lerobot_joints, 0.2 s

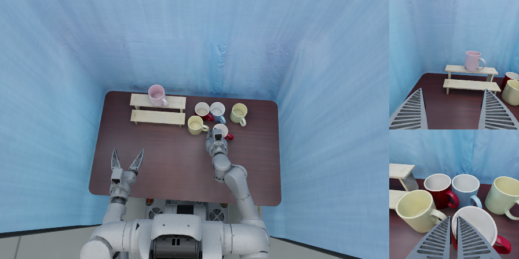R joints -65 -18 -12 -139 51 -67 -47, 488 -140 95, 73 6 -68, 9 -100 0, 11. L joints 126 -18 -6 -162 4 17 -19, 336 260 223, 93 1 -38, 2 -100 3, 119. Camera 67 -41 1412, 31 0 -95, 2 -100 1
{"right_j1.pos": -64.9, "right_j2.pos": -17.9, "right_j3.pos": -11.6, "right_j4.pos": -139.1, "right_j5.pos": 50.9, "right_j6.pos": -67.0, "right_j7.pos": -47.0, "right_grip.pos": 9, "left_j1.pos": 126.3, "left_j2.pos": -18.3, "left_j3.pos": -5.9, "left_j4.pos": -162.3, "left_j5.pos": 4.2, "left_j6.pos": 16.8, "left_j7.pos": -19.1, "left_grip.pos": 99}

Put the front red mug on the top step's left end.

{"right_j1.pos": -64.8, "right_j2.pos": -17.8, "right_j3.pos": -11.5, "right_j4.pos": -139.4, "right_j5.pos": 51.0, "right_j6.pos": -67.3, "right_j7.pos": -47.2, "right_grip.pos": 0, "left_j1.pos": 126.3, "left_j2.pos": -18.3, "left_j3.pos": -5.9, "left_j4.pos": -162.3, "left_j5.pos": 4.2, "left_j6.pos": 16.8, "left_j7.pos": -19.1, "left_grip.pos": 99}
